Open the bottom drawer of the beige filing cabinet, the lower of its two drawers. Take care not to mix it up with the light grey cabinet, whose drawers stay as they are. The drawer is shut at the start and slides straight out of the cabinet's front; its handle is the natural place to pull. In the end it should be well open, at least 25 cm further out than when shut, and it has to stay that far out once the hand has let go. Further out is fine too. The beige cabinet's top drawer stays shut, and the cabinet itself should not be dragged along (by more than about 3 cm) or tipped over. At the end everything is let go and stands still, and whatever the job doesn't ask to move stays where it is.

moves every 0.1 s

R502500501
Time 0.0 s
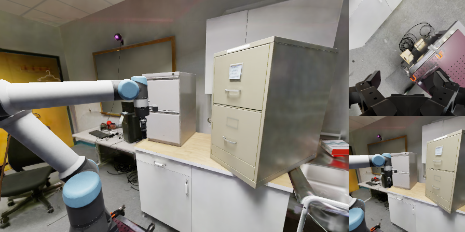C513 R456569428501600500525500403085

R506500503500501499500
R513501506501503497500
R521502509502505495500
R529503512502507494500
R535504515503508493500
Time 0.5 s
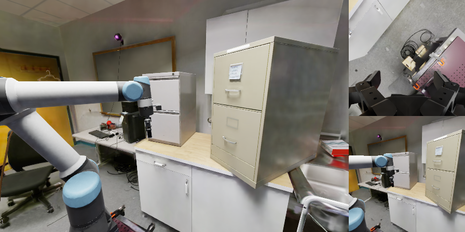C513 R464569432508600502519501402085

R541505517503509492500
R546504519504511490500
R551505520505512490500
R555505522506514489500
R558505523507514488500
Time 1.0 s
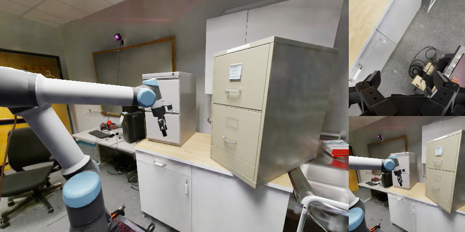C513 R487571442525597507502507400085

R560505523508515487500
R562505522509516486500
R563506521511517486500
R562506520512517486500
R561506519513517486500
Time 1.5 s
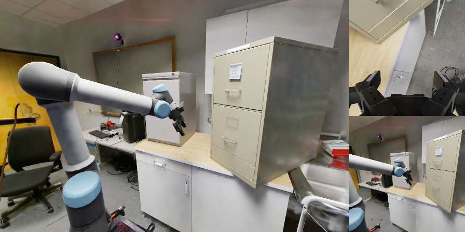C513 R515572452549586514481526405085

R559507517513517486500
R558507514515518486500
R555507512516517486500
R551508509517517486500
R547508507517516487500
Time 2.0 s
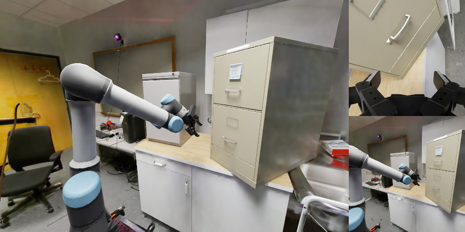C513 R540575459571568517466554423085

R543509504518516487500
R539509502518515487500
R534510499518514487500
R530510497518513488500
R526511495519512488500
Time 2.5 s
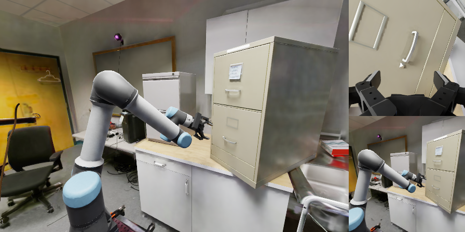C513 R556578460587547517466580451085

R521511494518511489500
R517511492518510489500
R513511491517509490500
R510512490516508491500
R507511490514507492500
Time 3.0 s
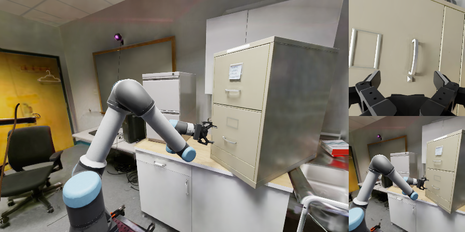C513 R563582456595527514476595479085

R506510490513506493500
R504510490512505493500
R502509491510504495500
R501508492507503496500
R501506494505502497500
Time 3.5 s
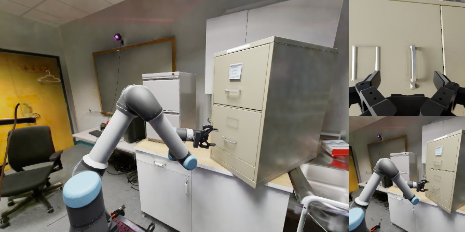C513 R564584453598515511485599496085

R501506496503502498500
R501504497
R501503498
R500502499
R500502499
R500503499
R500502500
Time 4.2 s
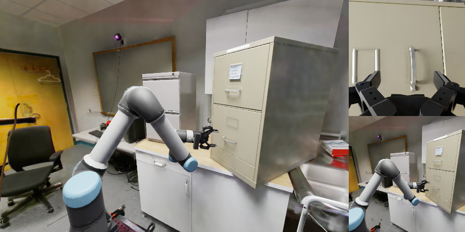C513 R564585452599514510486599499085

hold
hold
hold
hold
R505503501500500500466
R510505501500500500466
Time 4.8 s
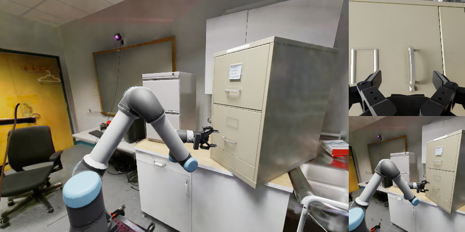C513 R565586452599514510486599499074

R515507502500500500469
R516507502500500500485
R516507502
R515506502
R511504501
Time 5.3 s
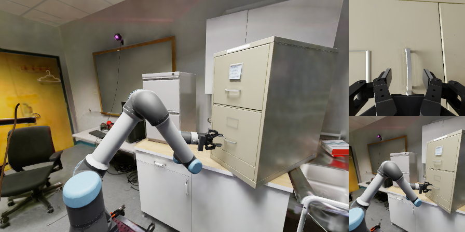C513 R571589453599514510486599499051

R511503501500500500483
R511502501500500500483
R513503501500500500485
R511502501
R510502501
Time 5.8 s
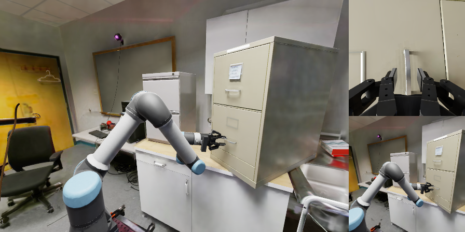C513 R576590454599514510486599499034

R509502501
R509502500
R508502500
R507501500
R506501500499500500493
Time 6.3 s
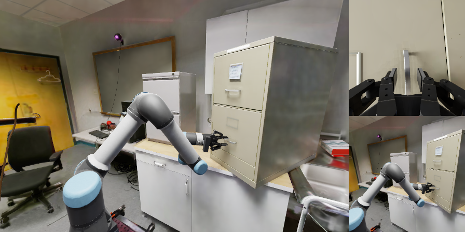C513 R579591454599514510486599499033

R506501500499500500493
R506501500500500500495
R505501500
R505500500
R505500500
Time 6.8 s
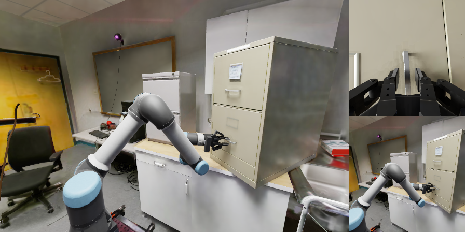C513 R580591454599514510486599499027

R505500500
R504501500
R504501500
R504501500
R504500500
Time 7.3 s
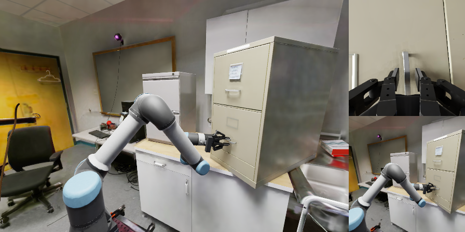C513 R582591454599514510486599499027

R504500500
R504500500
R503500500
R503500500499500500493
R503500500499500500493
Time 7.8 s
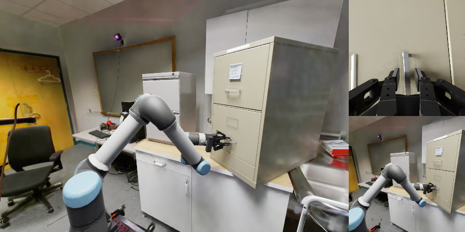C513 R583591455599514510486599499023

R503500500500500500490
R503500499
R502500499500500500494
R502500500
R502500500500500500495
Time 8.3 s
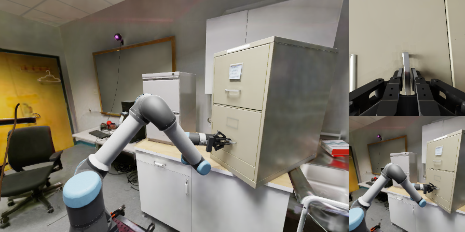C513 R583591455599514510486599499014

hold
R501500500500500500495
hold
R501500500500500500489
R501500500500500500489
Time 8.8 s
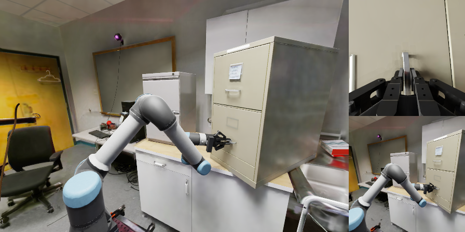C513 R583592455598514510486599499011

R501500500500500500489
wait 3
R495500497
R490500495
R486499493
R486500493
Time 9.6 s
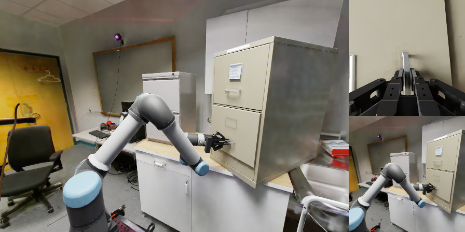C513 R580592453599514510486599499011

R485500492
R484500492
R484500492
R486500493
R486500493
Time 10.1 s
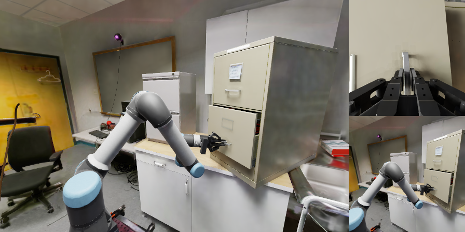C513 R574592450599514510486599499011

R485500493
R484500492
R484500492
R484500492
R484500492
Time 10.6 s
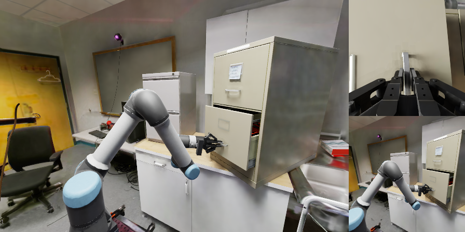C513 R567592447599514510486599499011

R485500493
R486500493
R486500493
R485500493
R484499492
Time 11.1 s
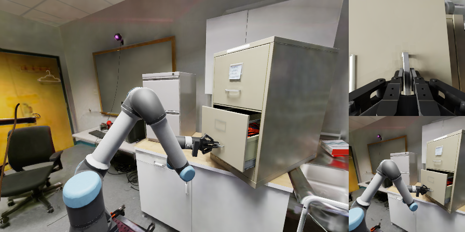C513 R560592444599514510486599499011

R484499492
R484500492
R484500493
R484499493
R485499493
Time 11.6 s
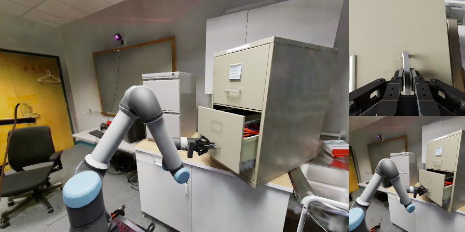C513 R554592440599514510486599499011

R485500493
R485499493
R484499493
R484499493
R484499493
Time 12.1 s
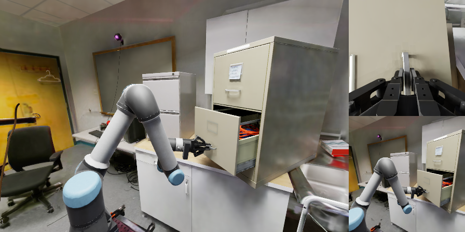C513 R547592437599514510486599499011

R484499493
R484499493
R485499493
R485499494
R485499493
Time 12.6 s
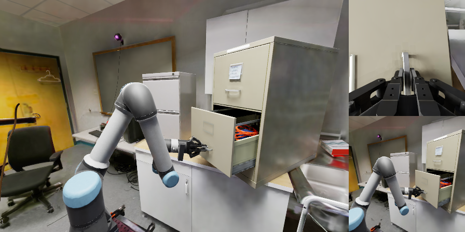C513 R541592434599514510486599499011

R484499493
R484499493
R484499493
R484499493
R484499493
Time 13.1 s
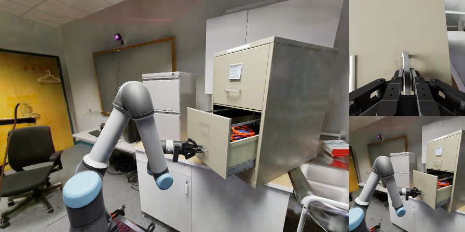C513 R534592431599514510486599499011

R485499494
R486499494
R488499495
R488499495
R490499496
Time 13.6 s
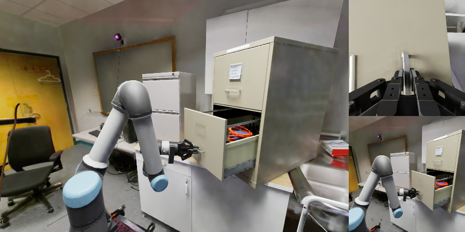C513 R529592428599514510486599499011

R490499496
R491499497
R492499497
R493499497
R493499498
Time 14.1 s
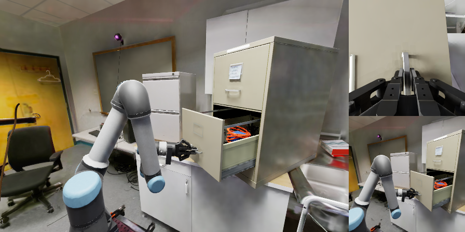C513 R526592427599514510486599499011

R493499498
R494499498
R494499498
R495499498
R495499499
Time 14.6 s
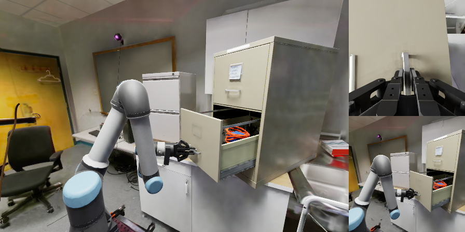C513 R524592426599514510486599499011

R496499499
R496499499
R496499499
R496499499
R496499499
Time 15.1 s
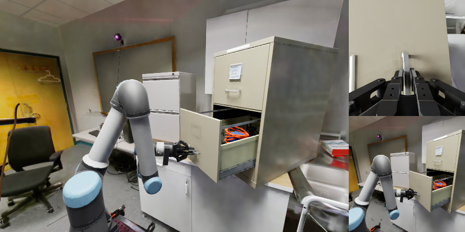C513 R522592425599514510486599499011

R496499499
R496499499
R496499499
R496499499
R496499499
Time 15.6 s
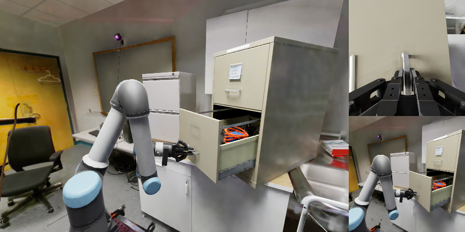C513 R521592424599514510486599499011

R496499499
R497499500
R498499500
hold
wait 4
R499499500500500500527
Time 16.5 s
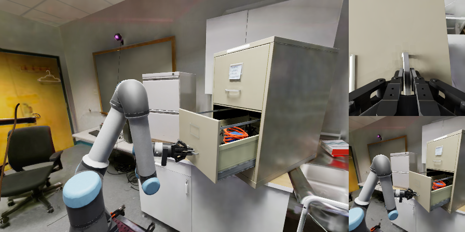C513 R521592424599514510486599499011

R498499500500500500527
R497499499500500500536
R496500499500500500524
R492499496500500499536
R490498495500500499525
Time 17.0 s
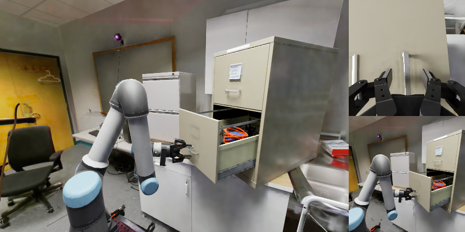C513 R518591423599514510486599499056

R489498494500500500523
R490498495500500501510
R491498495
R493499495
R493495495500501499513
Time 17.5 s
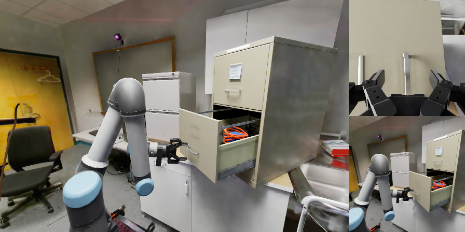C513 R514590422598514510486599499073

R492490495500501499513
R491486495500500500511
R491487495
R492488495
R496493497
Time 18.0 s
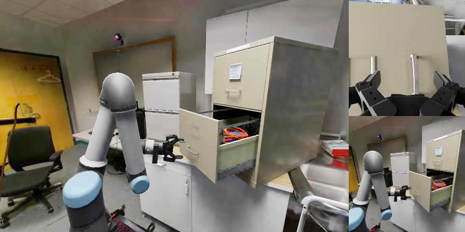C513 R510585420598514510486599499085

R499497498
hold
hold
hold
hold
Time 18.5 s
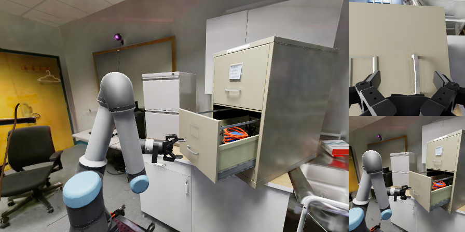C513 R510585420598514510486599499085

hold
hold
hold
hold
hold
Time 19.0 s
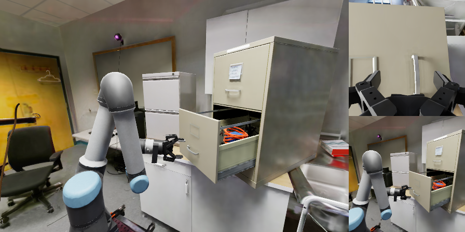C513 R510585419598514510486599499085

hold
hold
hold
hold
hold
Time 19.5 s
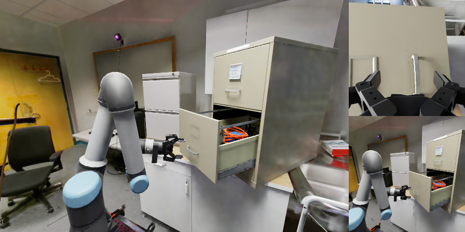C513 R510585419598514510486599499085

done
